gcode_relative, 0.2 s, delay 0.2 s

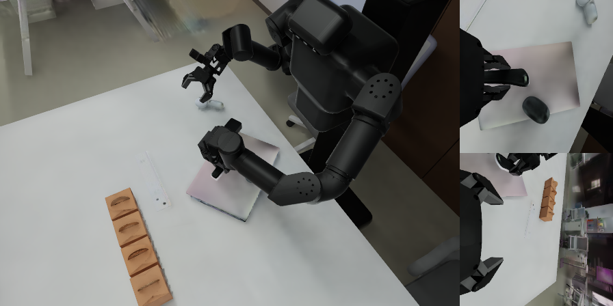R 354 -324 208, 78 22 -59, 27 -96 -1, 107. L 358 -30 102, -18 -9 -98, -46 89 0, 39. Camera 634 575 1100, -27 -53 -81, -89 45 0

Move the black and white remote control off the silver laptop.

T1 G91 G1 X-16.6 Y-4.4 Z-12.4 A0.6 B2.4 C-5.6 S99.1
T2 G91 G1 X-11.7 Y49.3 Z1.3 A-0.2 B0.1 C6.8 S0.0
